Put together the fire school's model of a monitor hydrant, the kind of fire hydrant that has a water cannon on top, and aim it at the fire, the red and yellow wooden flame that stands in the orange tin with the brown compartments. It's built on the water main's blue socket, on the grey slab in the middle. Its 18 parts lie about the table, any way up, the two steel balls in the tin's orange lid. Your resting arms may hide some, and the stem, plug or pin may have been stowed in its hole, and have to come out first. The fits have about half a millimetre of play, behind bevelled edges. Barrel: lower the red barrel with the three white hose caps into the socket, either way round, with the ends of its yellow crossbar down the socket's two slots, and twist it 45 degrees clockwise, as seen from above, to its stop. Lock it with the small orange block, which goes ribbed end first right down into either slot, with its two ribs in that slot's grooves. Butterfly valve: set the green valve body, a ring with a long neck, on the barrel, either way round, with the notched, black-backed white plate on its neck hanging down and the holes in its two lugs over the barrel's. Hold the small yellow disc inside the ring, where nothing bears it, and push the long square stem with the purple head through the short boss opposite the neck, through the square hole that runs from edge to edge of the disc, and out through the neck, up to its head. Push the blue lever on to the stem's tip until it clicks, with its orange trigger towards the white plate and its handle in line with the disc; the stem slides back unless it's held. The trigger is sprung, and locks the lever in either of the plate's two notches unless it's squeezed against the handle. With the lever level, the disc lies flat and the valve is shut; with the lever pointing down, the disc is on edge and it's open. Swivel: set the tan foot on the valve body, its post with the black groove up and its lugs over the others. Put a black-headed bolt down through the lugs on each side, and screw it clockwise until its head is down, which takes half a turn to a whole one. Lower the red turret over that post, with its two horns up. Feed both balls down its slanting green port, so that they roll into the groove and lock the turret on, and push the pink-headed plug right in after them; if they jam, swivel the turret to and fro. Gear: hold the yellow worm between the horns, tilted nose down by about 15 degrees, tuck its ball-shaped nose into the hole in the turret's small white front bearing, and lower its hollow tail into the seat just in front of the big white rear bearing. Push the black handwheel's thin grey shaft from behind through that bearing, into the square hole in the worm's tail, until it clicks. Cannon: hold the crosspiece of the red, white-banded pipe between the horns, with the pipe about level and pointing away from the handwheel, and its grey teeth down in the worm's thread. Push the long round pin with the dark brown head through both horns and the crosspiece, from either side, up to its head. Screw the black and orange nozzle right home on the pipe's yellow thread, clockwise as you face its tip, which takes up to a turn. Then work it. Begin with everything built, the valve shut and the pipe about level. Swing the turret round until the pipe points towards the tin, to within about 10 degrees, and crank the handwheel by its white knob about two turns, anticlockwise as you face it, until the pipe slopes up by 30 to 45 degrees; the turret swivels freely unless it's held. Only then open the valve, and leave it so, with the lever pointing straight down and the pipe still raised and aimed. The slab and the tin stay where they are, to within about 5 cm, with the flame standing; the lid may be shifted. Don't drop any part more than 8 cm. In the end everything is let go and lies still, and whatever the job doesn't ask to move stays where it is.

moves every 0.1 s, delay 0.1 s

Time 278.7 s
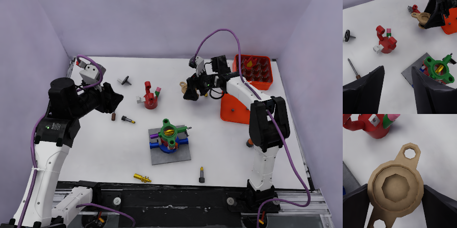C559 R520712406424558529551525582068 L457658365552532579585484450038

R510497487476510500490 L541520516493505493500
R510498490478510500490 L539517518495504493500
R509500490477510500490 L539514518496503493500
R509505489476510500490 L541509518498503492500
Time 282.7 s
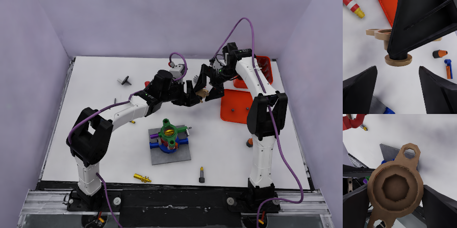C559 R532704396433574503574567495068 L526700390577543547564444447059

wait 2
L505504503501501501500
L510507506502501501500
L510507506
L511508505
L510506504
L510504505
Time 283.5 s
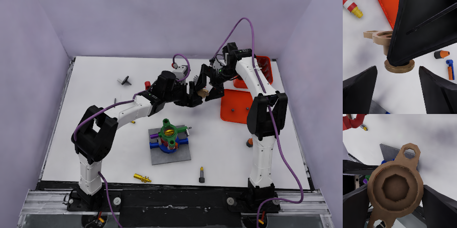C559 R532704396433574503574567495068 L529704391577544546564444447059

L508503505
L506504505
L505504505
L505504506
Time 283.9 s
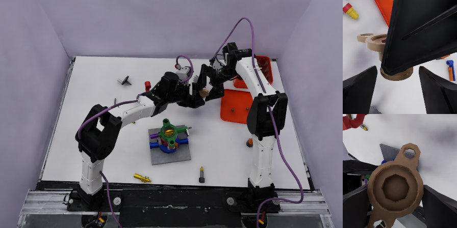C559 R532704396433574503574567495068 L531705391578544545563444446059

L505505505
L504503505
L501501505
L500498505501498501460
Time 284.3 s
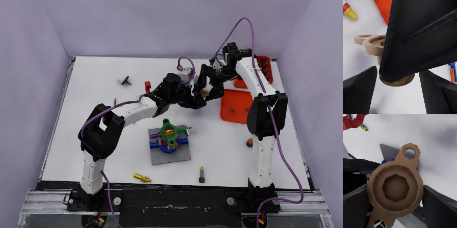C559 R532704396433574503574567495068 L533707391578544545563444445059

L499497505502498501460
L499498505501498501460
L499498505501498501460
L499498504501498501460
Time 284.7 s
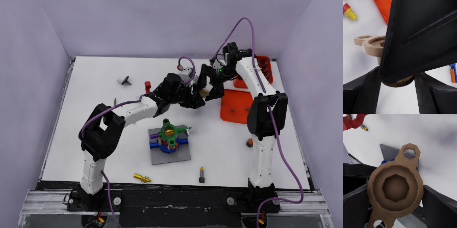C559 R532704396433574503574567495068 L533707391578544545563444445043

L499498504501498501460
L499498502
L499498502
L499498502
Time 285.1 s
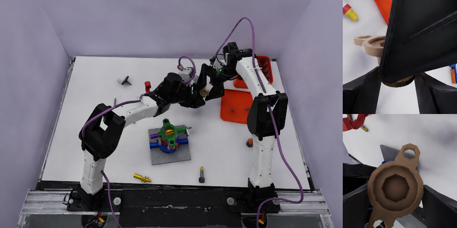C559 R532704396433574504574567496068 L533707392577544545563445446043

L499499501
R501500498 L499499501
R501500498
R501500498
R501500498
R501500498
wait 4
R500500499499500499515
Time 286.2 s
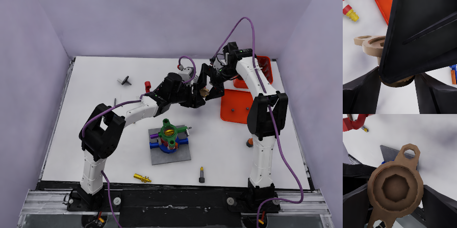C559 R532704396433574504574568496068 L533707392577544546564445446043

R500500499499500499515
R500500499499500500514
L500499498
R499500504 L501498496500503499490
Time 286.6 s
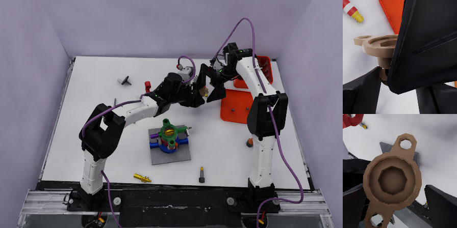C559 R533704395433574502574567494081 L533707393575544549566446447043

R499500505 L502498496500503499490
R499500505 L502498496499503499490
R507492504 L502499496499503499490
R515485502 L501499497499503499490
R521479499 L501499498
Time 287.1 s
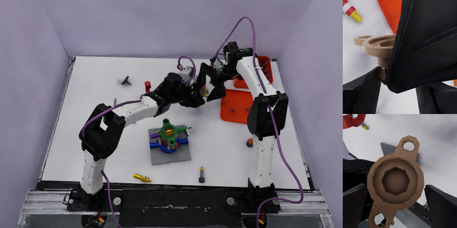C559 R533702396433574503574567495081 L533707392576544548565446447043

R526478496
R519488493497498499500
R510498491496497499500
R502509491494497500500
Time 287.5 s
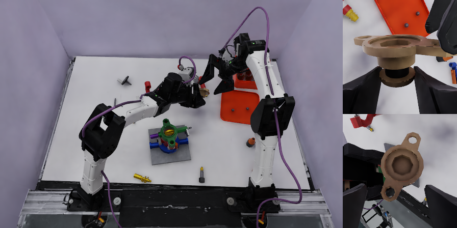C559 R540693397433574509574568497081 L534707392577544546563445445043

R500514492494497500500
R499513495495498500500
R499513496495498500500
R499513496495498500500
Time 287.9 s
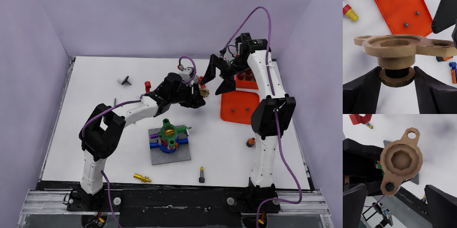C559 R540692396433574507574567497081 L534707391577544546563445445043

R499512497496498500500
R499511499496499500500
R498508499
R498504499
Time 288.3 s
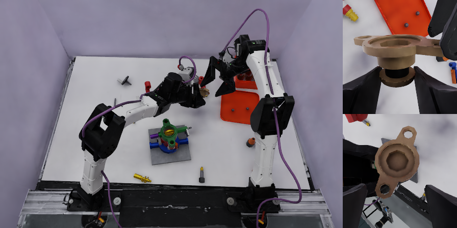C559 R540694396433574504574567496081 L534707392577544546563445445043

hold
R499498500
R499498500
R499498500
R499498500
R499498501
R500498501
R500498501
R500498501
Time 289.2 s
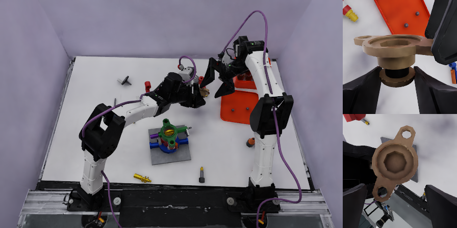C559 R540696395433574502574567495081 L534707392577544546563445445043

hold
L495506500501499499490
L490511501
L486517496
L483522491498498501490
L489509485498499500490
L498492480499500498490
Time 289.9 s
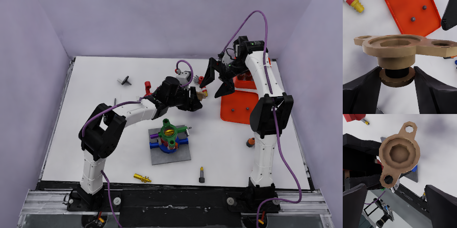C559 R540696395433574502574567495081 L531712391576546546565445447043

L503481479495500496490
L503478478490498496490
L503484475484498496490
L502490473479497498490
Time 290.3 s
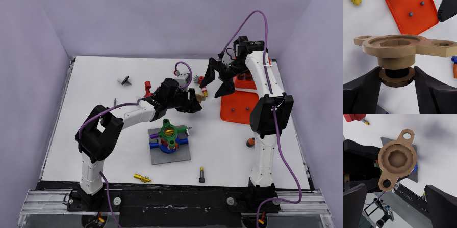C559 R540696395433574502574567495081 L530712387576548544565442450043

L504486473475497497490
L506477472473497495490
L507471471472496494490
L506470470470496494490
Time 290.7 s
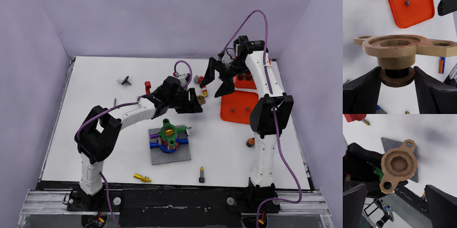C559 R540695395433574503574567495081 L531710383575555537566433466043

L504472470469496494490
L503474471469495495490
L501476471468495495490
L499477472468494496490
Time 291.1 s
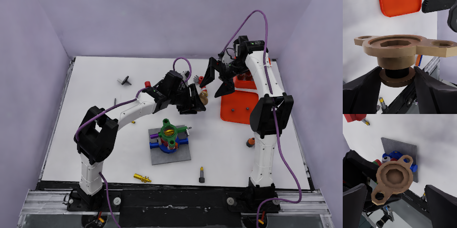C559 R540695395433574503574567495081 L532703378576559528564424487043

L498477473468494496490
L497478475468493496490
L495479476468493496490
L495480476467493497490
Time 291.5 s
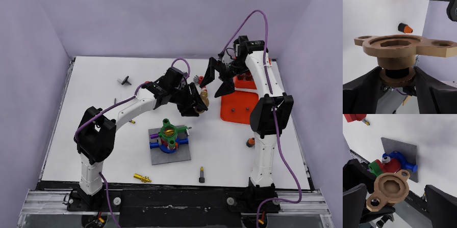C559 R540695395433574503574567495081 L533698373577562517561421511043

L493480478467493497490
L492479480467492497490
L491481480467492497490
L490483480467492498490
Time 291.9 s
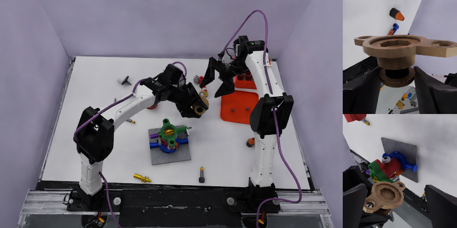C559 R540695395433574503574567495081 L533694370578563507557425535043

L489482480467492498490
L489480480467491498490
L487479480467491497490
L486477480467491497490
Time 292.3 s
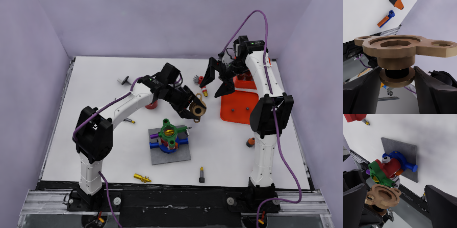C559 R540695395433574503574567495081 L531692367578563498552437558043

L485476479467491497490
L483479478467492498490
L482483477466492498490
L480488476465492499490
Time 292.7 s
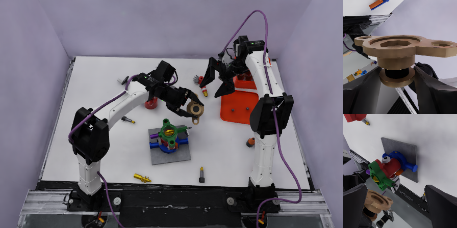C559 R540695395433574503574567495081 L528686365580559491544451576043

L477493477466492500490
L476494478469493500490
L473494478468493500490
L471494477467492499490
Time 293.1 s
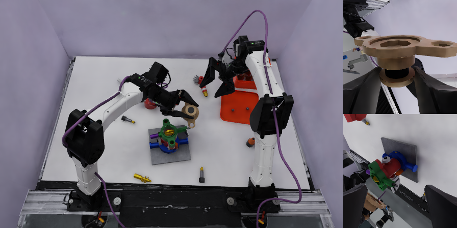C559 R540695395433574503574567495081 L523684362582556486537468587043

L464500475469493499490
L459504474473495499490
L467504477480498499490
L473509480484500499490
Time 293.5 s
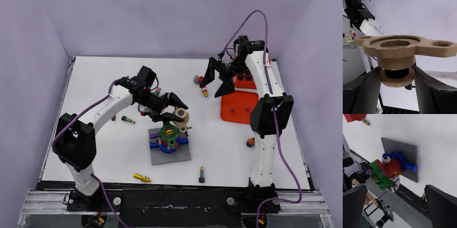C559 R540695395433574503574567495081 L513685359583552482528488595043

L479513480488502498490
L480517480490502498490
L483512481491502498490
L488509484492502497490
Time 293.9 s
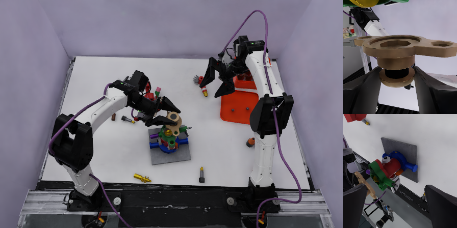C559 R540695395433574503574567495081 L507690357583552480527494596043

L492506485493502497490
L493507484492502497490
L494507486493502497490
L494507488493501497490
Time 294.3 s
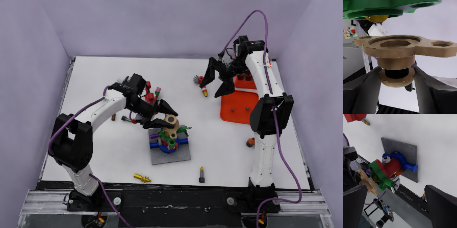C559 R540695395433574503574567495081 L505693356582553479528494596043

L495507488493501496490
L494509488493501497490
L495506488493501497490
L496502489493501497490
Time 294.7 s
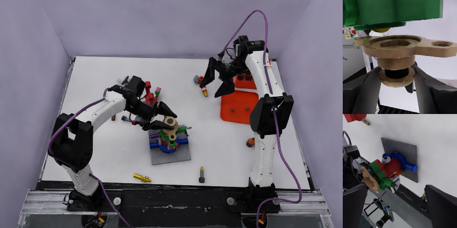C559 R540695395433574503574567495081 L504695356583553480528494596043

L496501489492501497490
L496501489492501497490
L496501489491501497490
L496501489491501497490
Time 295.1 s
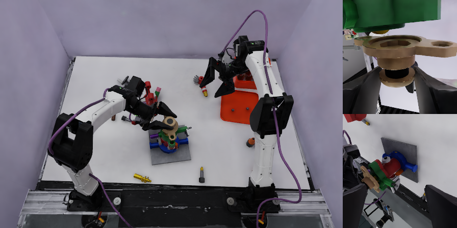C559 R540695395433574503574567495081 L504696356583552480528493596043

L497501489492501498490
L498500492494501499490
L499499494496500499490
L500499497
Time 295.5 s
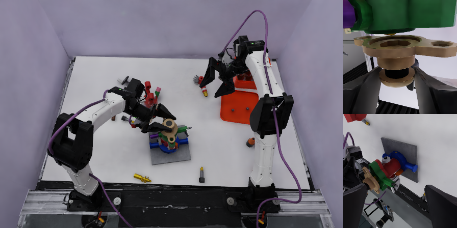C559 R540695395433574503574567495081 L504696354584549477529497596043

hold
hold
L500498501
L500498501
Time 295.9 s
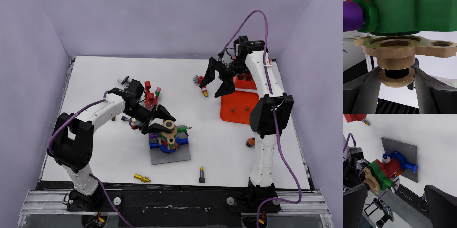C559 R540695395433574503574567495081 L503696353584548475529499596043

L500498501
hold
hold
hold
hold
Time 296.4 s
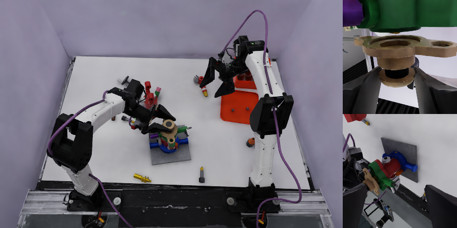C559 R540695395433574503574567495081 L503696353584548475529499596043

hold
L500502502
L501502502502499499490
L500505502
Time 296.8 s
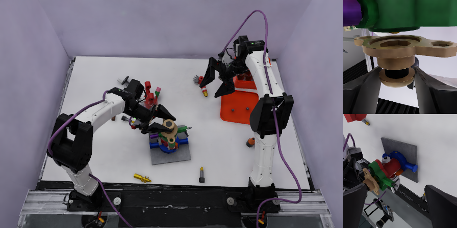C559 R540695395433574503574567495081 L503695353584548476528498596043

L500508501
L500508501500499501490
L500507501
L500507501
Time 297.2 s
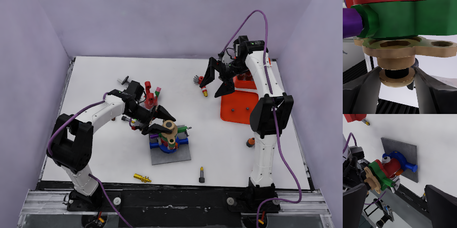C559 R540695395433574503574567495081 L503697353585548477528498596043

L499508501
L499509501
L499509501500500502490
L499511501500499503490
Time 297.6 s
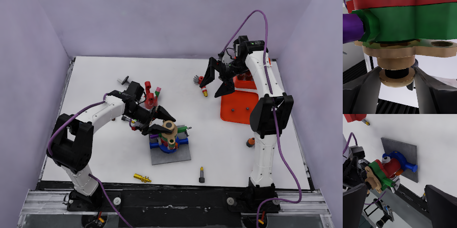C559 R540695395433574503574567495081 L503698353585548477527497596043

L499514501499499504490
L499514501499499504490
L499512502500499504490
L499511502500500504490
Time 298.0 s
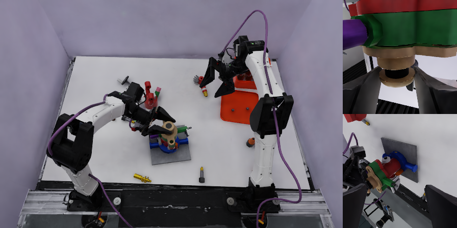C559 R540695395433574503574567495081 L503699353585548477527498596043

L500508502500500502490
L501504502500500500490
L501505502
L500505501
L500505501
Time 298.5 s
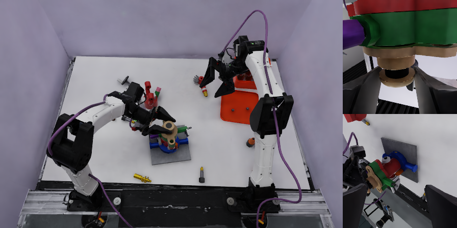C559 R540695395433574503574567495081 L503699353585548477527497596043

L500505500
L500505500
L500505500
L500505500
L500504501
L500504501
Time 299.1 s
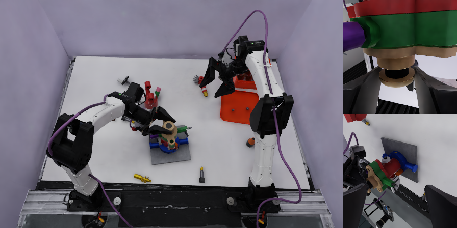C559 R540695395433574503574567495081 L503699353585548478527497596043

L500503501
L500503501
L500503501
L500502500
L500502500
L500502500
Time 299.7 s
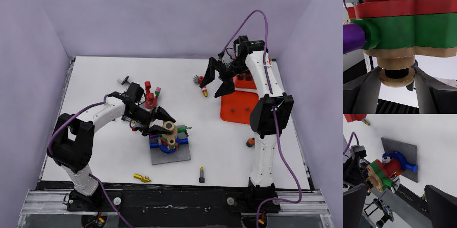C559 R540695395433574503574567495081 L503699353585547477527497596043

L500502500
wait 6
L500502501500500501515
L500502500500500501515
L500502500500500501514
hold
L500497500
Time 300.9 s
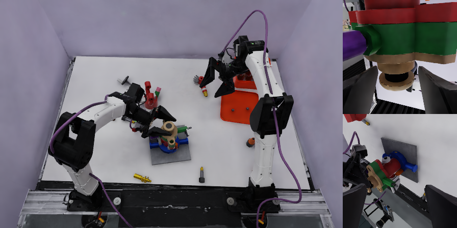C559 R540695395433574503574567495081 L503701353585547477527499596057

L500497500
L500497500
L492495502
L484493505
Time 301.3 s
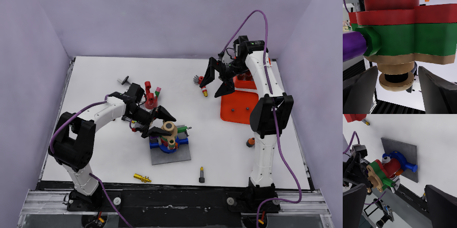C559 R540695395433574503574567495081 L503701353585548477527499596057

L477492507503500501500
L473491510504500503500
L468497511506500508492
L463502513507500513492
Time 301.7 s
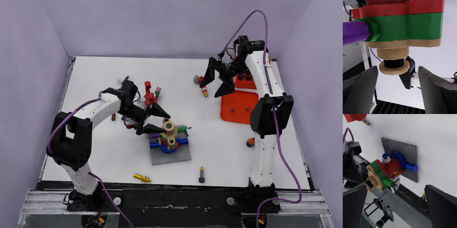C559 R540695395433574503574567495081 L498699356585549479525497597057

L458510516508500517494
L456515517508500520500
L465516512506501518500
L465519512505502519500
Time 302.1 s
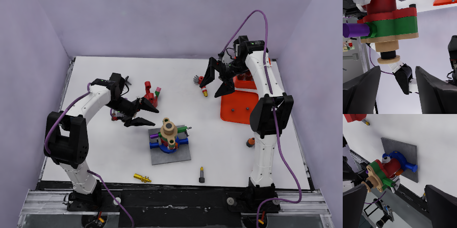C559 R540695395433574503574567495081 L485699363577563488523491597049

L464519514505502520500
L469517514505501518500
L465519517505501519500
L464520517505501521500
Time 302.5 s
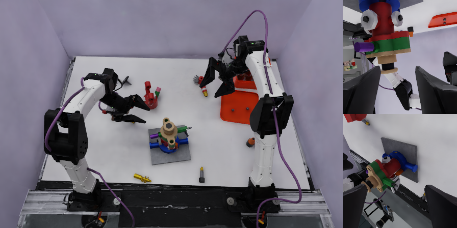C559 R540695395433574503574567495081 L475704368565575492524489596049

L469517515504501518500
L465520517505501520500
L464521517504501521500
L469518516503501519500
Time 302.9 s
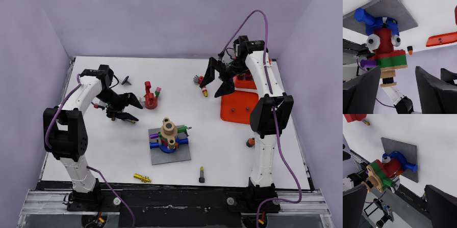C559 R540695395433574503574567495081 L467708373551586496526488596049

L466521519504501520500
L464523519503502522500
L469519516503502519500
L467522519503502521500
